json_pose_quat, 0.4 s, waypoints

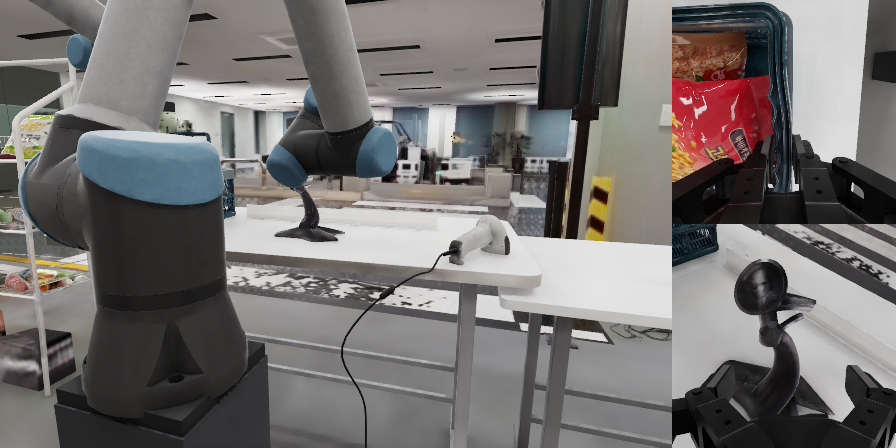R 605 -161 143, 72 39 -58, 58 -79 20, 85. L 569 310 188, -1 0 -100, -100 -2 1, 14. Camera -298 -522 225, 93 31 -19, 31 -95 0
{"right": {"position": [0.605, -0.161, 0.143], "rotation": [0.056, -0.828, -0.320, -0.456], "gripper": 0.085}, "left": {"position": [0.569, 0.310, 0.188], "rotation": [0.001, 0.716, -0.698, -0.004], "gripper": 0.014}}

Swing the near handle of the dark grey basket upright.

{"right": {"rotation": [0.057, -0.829, -0.321, -0.456]}, "left": {"position": [0.578, 0.311, 0.211], "rotation": [-0.001, 0.716, -0.698, -0.002], "gripper": 0.000}}
